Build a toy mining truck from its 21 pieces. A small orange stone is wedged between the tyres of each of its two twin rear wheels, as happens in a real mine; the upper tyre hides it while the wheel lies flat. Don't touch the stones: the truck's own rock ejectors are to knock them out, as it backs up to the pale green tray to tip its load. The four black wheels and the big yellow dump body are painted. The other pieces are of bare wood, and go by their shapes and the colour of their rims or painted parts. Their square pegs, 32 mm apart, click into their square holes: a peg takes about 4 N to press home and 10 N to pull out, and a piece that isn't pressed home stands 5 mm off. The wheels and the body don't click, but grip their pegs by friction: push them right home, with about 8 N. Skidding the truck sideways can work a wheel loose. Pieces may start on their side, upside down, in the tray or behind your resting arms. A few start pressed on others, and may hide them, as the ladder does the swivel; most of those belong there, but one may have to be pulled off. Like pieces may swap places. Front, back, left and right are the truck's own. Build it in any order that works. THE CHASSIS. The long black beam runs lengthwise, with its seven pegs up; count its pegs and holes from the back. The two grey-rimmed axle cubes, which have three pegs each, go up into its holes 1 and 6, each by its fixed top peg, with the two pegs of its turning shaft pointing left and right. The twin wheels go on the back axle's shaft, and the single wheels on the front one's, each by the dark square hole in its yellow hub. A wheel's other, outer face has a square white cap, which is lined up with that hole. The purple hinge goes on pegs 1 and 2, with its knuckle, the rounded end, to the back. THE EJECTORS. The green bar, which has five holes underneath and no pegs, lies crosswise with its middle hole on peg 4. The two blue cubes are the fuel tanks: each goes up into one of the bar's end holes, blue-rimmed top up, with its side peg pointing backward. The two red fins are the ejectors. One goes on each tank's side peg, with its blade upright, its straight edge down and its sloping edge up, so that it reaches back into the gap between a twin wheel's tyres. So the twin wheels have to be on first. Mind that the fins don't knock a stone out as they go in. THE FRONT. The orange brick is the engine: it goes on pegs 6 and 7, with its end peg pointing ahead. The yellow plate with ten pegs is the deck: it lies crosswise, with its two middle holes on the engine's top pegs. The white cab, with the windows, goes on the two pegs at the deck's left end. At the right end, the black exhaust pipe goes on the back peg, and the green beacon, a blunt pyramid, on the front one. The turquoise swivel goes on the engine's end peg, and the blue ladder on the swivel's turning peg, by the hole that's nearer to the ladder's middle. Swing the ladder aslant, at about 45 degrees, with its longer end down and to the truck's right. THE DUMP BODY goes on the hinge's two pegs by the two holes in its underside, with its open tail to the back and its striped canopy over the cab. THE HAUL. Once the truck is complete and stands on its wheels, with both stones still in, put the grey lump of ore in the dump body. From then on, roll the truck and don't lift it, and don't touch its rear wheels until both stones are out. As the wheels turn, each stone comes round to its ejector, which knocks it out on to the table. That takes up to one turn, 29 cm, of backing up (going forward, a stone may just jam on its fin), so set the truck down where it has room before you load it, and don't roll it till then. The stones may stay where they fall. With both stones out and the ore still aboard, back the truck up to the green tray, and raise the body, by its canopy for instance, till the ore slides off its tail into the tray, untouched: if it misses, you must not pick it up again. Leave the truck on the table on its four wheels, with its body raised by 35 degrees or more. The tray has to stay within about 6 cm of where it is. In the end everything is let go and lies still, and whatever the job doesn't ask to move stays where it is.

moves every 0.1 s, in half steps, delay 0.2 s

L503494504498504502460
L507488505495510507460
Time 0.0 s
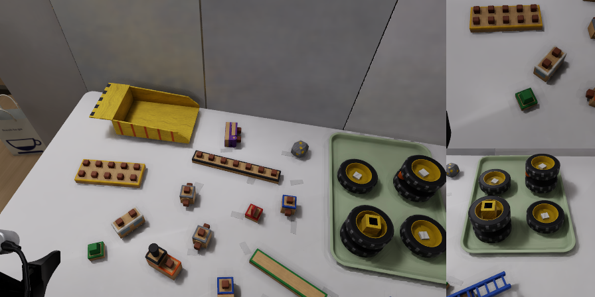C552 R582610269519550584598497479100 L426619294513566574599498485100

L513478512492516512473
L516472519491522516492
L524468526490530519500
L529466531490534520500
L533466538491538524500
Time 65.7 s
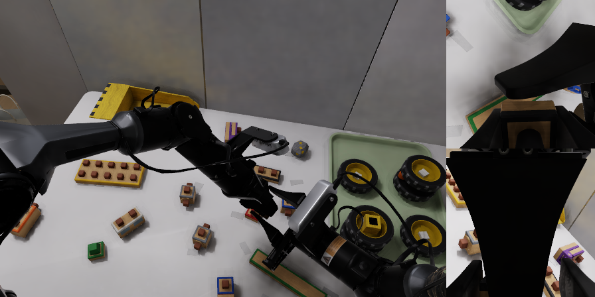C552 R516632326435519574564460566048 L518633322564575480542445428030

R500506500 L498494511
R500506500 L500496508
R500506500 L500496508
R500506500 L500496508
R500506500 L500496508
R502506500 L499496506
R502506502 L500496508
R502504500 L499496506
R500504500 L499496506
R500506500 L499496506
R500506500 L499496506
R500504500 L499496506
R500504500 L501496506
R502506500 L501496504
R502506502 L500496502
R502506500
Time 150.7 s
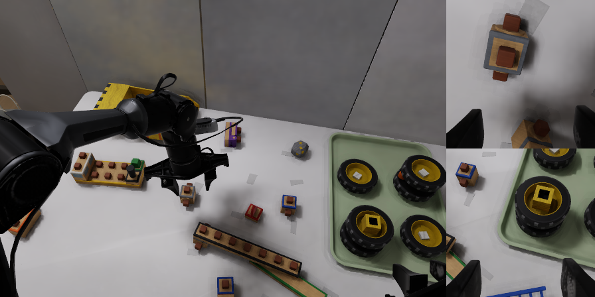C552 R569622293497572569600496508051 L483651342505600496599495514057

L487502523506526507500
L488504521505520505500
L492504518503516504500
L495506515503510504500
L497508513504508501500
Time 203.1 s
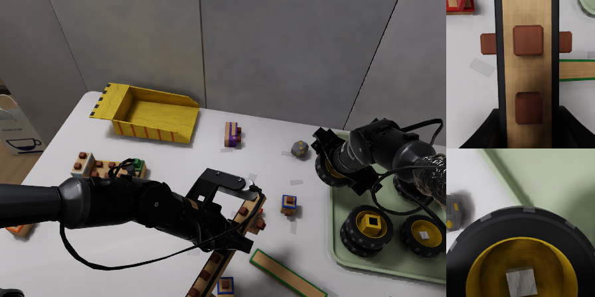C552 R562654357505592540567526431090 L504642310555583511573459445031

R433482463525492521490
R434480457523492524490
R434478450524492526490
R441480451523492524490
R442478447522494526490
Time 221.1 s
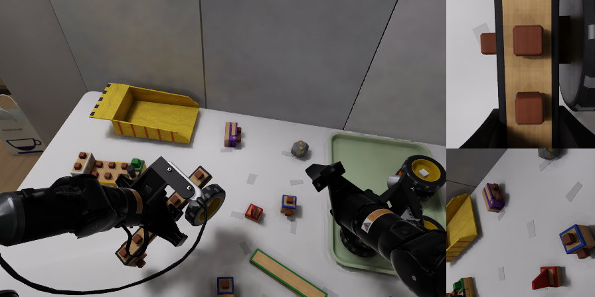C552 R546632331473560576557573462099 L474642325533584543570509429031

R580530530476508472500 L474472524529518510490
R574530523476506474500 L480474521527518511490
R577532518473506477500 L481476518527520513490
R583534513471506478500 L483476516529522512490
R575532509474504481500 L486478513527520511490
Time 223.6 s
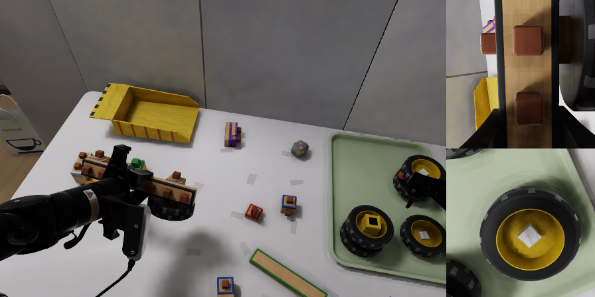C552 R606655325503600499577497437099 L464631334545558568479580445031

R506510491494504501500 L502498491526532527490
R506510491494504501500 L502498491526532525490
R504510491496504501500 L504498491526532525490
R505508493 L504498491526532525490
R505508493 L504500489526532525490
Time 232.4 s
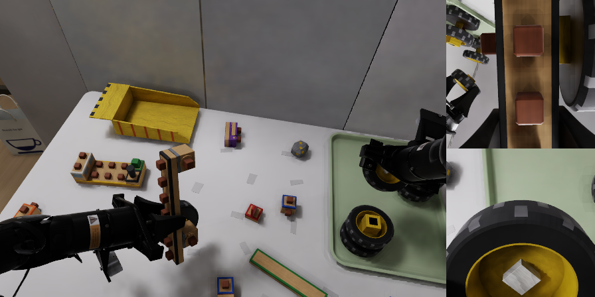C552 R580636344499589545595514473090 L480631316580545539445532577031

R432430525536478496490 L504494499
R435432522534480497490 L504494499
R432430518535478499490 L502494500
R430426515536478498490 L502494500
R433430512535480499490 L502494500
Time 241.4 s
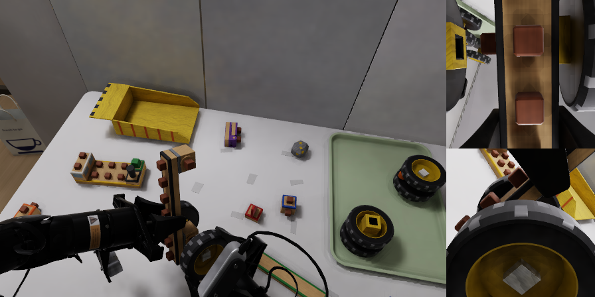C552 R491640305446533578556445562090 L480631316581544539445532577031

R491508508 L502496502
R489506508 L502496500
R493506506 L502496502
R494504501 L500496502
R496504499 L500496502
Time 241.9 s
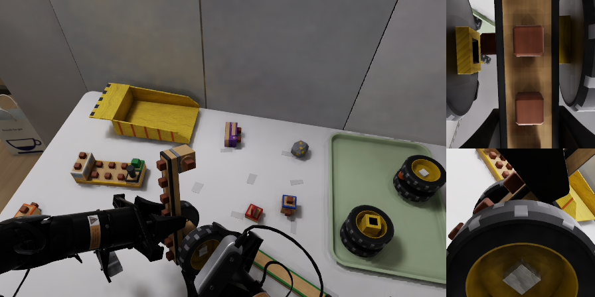C552 R489640307446533578557446562090 L480631316581544539445532577031

R498504498 L500496502
R498504498 L500496502
R498504498 L500496502
R498504498 L500496502
R498504498 L502496500
R498504498 L502496500
R498504498 L502496500
L500496502
L500496502
L500496502
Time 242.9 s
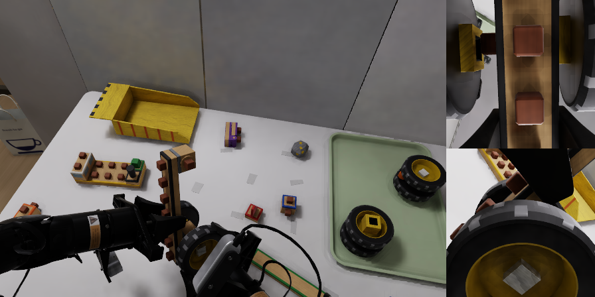C552 R489640307446533577557446563090 L480631316581544539445532577031

L500496502
L500496502
L500496502
hold
L502496500
L502496500
L502496502
L500496502
L500496502
L500496502
L500496502
hold
hold
L502496500
L502496500
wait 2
L500496502
hold
R504500497
R507500494
R509498492
R512498489
R510498490
R509494494
R506494499
R504494499
R502496502
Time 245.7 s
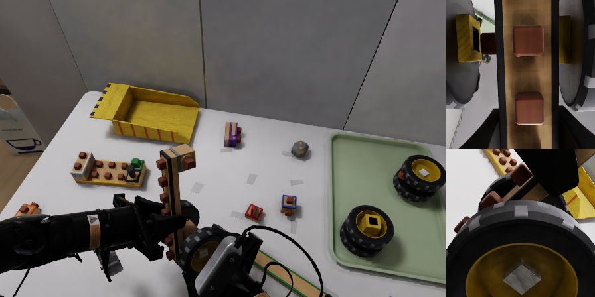C552 R489641307446534577556447563090 L480631316581544539445532577031

R500496502
R498496502
R496496503
R498498502
R498498502
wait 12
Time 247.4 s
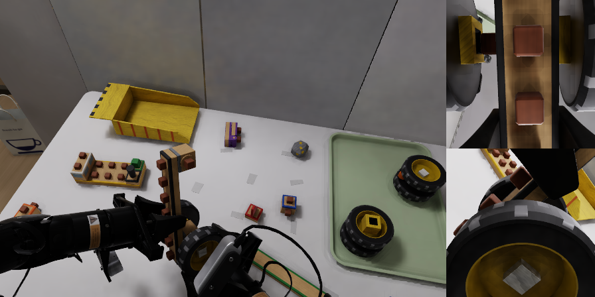C552 R489641307446534577556447563090 L480631316581544539445532577031

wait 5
R500498502
R499500504
R497500505
R495502505
R495504505
R495506505
R495506505
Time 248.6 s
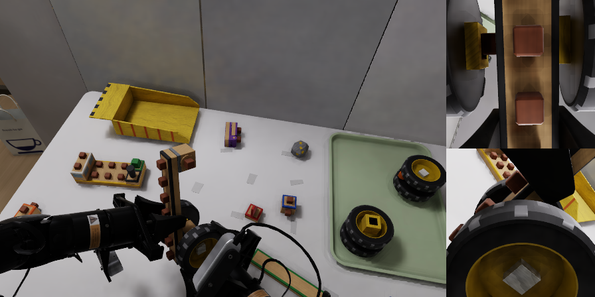C552 R488641308446533577557447563090 L480631316581544539445532577031

R496504503
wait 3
R498504502 L504500497500502498490
R497504505 L505498495
R495504507 L509496492501504496490
R495504507500502500490 L512494489499504496490
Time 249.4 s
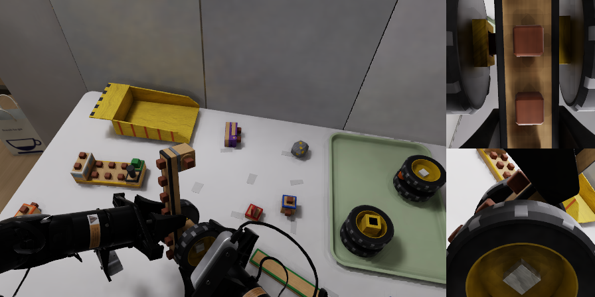C552 R488641309446533577557446562090 L480630316581544539445532577031

R495504507 L515492485499506494490
R493504508 L519490482496508493490
R494502509 L522486479498510490490
R494500511 L525482474498510488490
R496498511 L525482474498512488490
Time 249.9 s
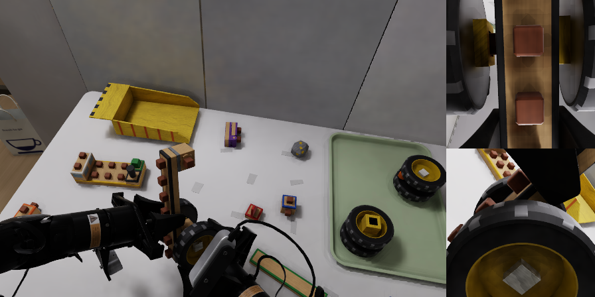C552 R487642310446533577557446562090 L480631317580545541444530577031

R496498509 L524482477498512488490
R497498507 L520484479498510488490
R497498507 L522484479498510488490
R497498507 L522484477498510488490
R497498507 L522484477498510488490
R498498502 L517486482498508490490
L513490485496506493490
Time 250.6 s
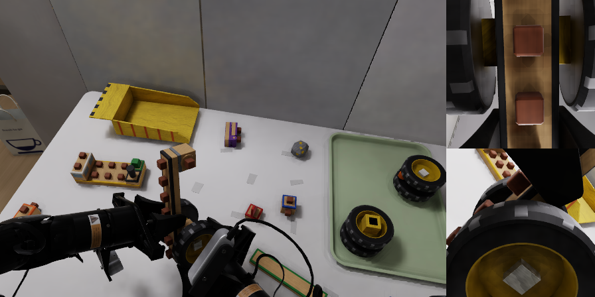C552 R487642311446533578557446562090 L480631317580545540444530577031

R500498498 L510494490497506495490
L510494490497506495490
R501498496 L507496492497504495490
R503498493 L503500495497502496490
R503498493 L504500497
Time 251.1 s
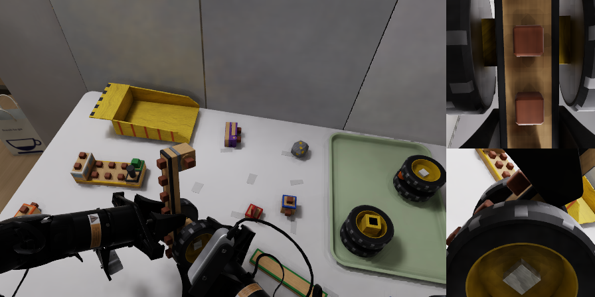C552 R487642311446533578557446562090 L480631317580545540444530577031

R503500495 L503500495
R505500495 L505502495
R505500495 L505502495
R505502495 L505502495
R505502495 L505502495
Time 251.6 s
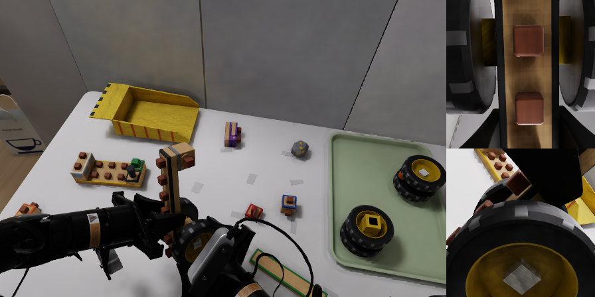C552 R487642311446532578557446562090 L480630317580544540444530577031

R505500495 L505502495
R505500495 L505502495
R505502495 L505502495
R505502495 L505502495
R505500495 L503502495
R505500495 L503500495
R505500495 L503500495
R505500495 L503500495
R504500497 L502502498500500500490
R500502498 L502502502
R500502498500500500514
R500500498500500500511
R500500498500498500509
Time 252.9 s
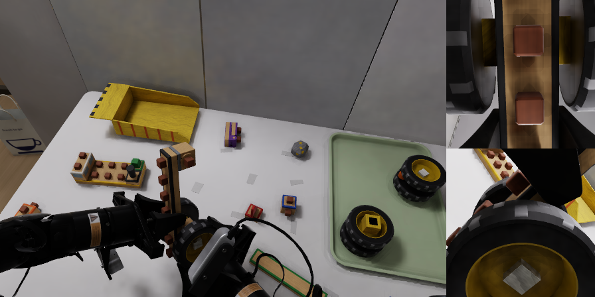C552 R487642311447533578557446562090 L480631317580544540445531577031

hold
R499502496 L496502503
R499502496 L496502503
R499502496 L496502503
R499502496 L496502503
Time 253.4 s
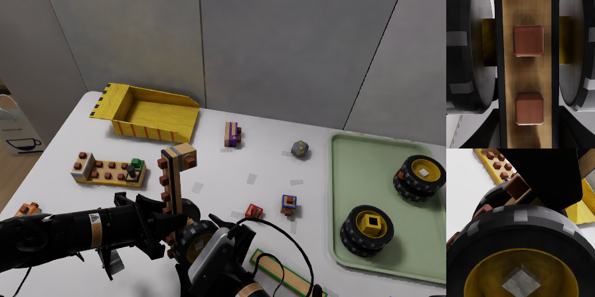C552 R487642311447532578557446562099 L481631317581544539445532578031

R499502496 L496502501
R499502496
R499502496 L496502501
R500502498 L496502503
R502502498 L496502503
R502504498 L496502501
L496502501
L496502503
L496502503
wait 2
R510498488
R517492476
R534480456
R545472443
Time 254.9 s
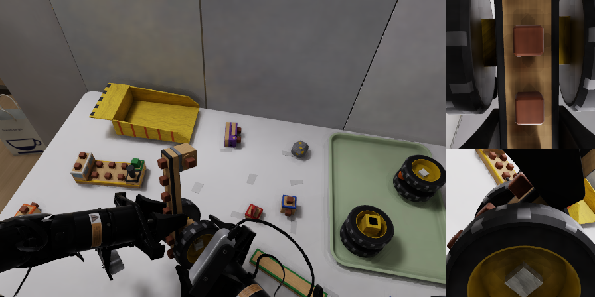C552 R487642310446533577557446562099 L481631317581544539445532578031

R538476457
R526456478504504509500
R519434492506504517500
R515422495506504519500
R515418503505506522500 L500500508498496500490
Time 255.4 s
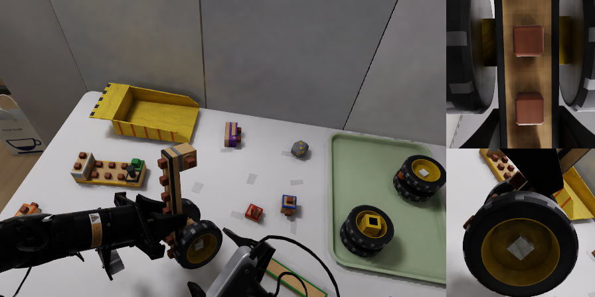C552 R493636302445531577558448562099 L481631317581544539445532578031

R512418510503506522500 L501498516498492500490
R511420514501504522500 L503496524496490499490
R504444511501502514500 L505494522498492498490
R507440513501504514500 L503490532497490496490
R507430515502504518500 L500488541497486496490
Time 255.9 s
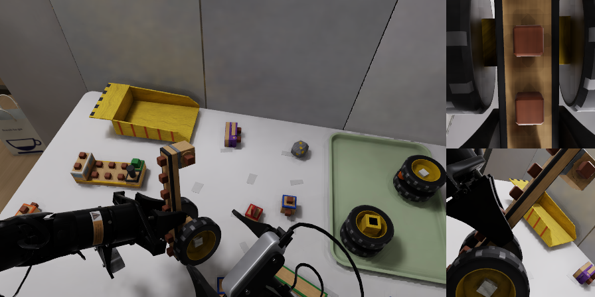C552 R496619303443518580568455559099 L480631319579545542442532575031

R510414518503504522500 L499486551495480497490
R508438517499504516500 L498486539495484497490
R509438514499502515500 L497486546493480497490
R513432516499502516500 L497486554491476496490
R516416517500504520500 L494486567491472496490
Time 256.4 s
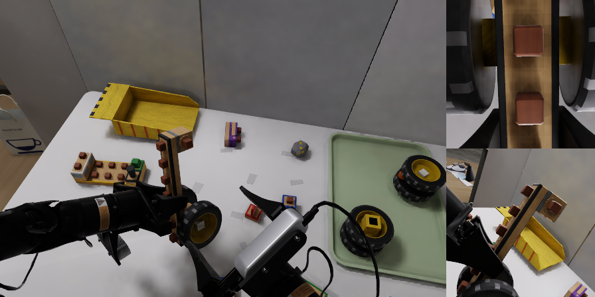C552 R497605305443510581574463557099 L480630326575546547436534569031

R511438514501502516500 L498488549493480495490
R513438512501502514500 L498488547492480493490
R517432513501502514500 L495488552491476494490
R519414514502500518500 L492486561488472492490
R515438511501500514500 L495486544492478493490
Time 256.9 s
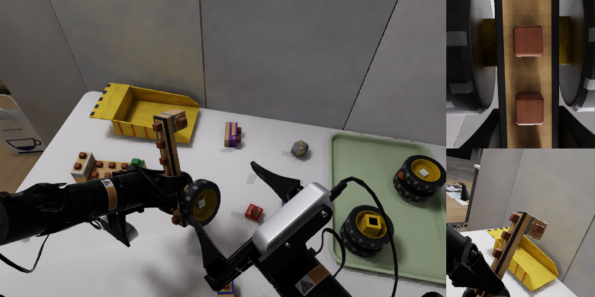C552 R500592308443502582578470555099 L479629336568548556427538557031

R517440511501500512500 L495488542491478494490
R518432508502500512500 L494490548491476494490
R523414512503500516500 L492488557488472492490
R516436507502498512500 L496488540492480493490
R518438506502498510500 L496490538490480492490
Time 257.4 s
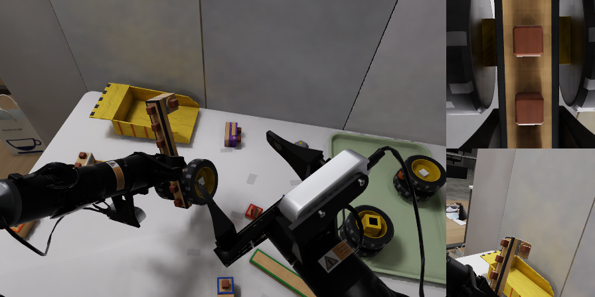C552 R504578311444495583582478553099 L476629346559551563419543541031

R522432506502498510500 L494492540490478492490
R528416508502498512500 L494490548488474490490
R538412506502498512500 L494490550486472491490
R542416505500496508500 L494492548485470489490
R544420503499496506500 L493494546485470489490
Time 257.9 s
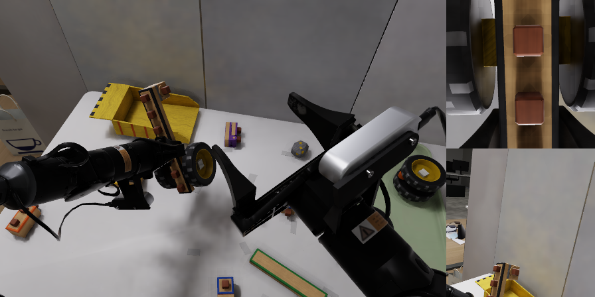C552 R509564313445489583584484553099 L475629354550554567416548524031

R559448500490498500500 L495496544483470489490
R573476497480502494500 L497496542483472489490
R569494496478502490500 L499496535485476489490
R558524492473504489500 L501496533485476489490
R553546489471506490500 L501498533485474487490
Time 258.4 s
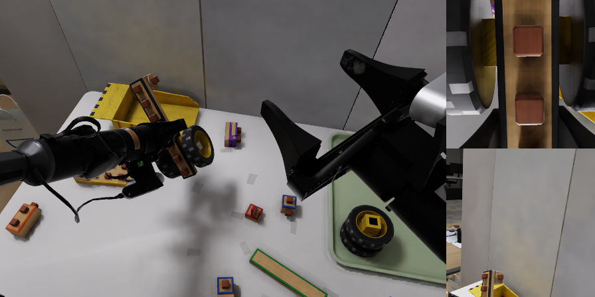C552 R521553315447492584584488552099 L472630363539560570416554500031

R547556488470508492500 L502498530485474487490
R547568488469510490500 L504498528485474487490
R547578488469512488500 L503498526485476489490
R549580488471512488500 L505500523485476489490
R548582486471514490500 L508500521483478489490
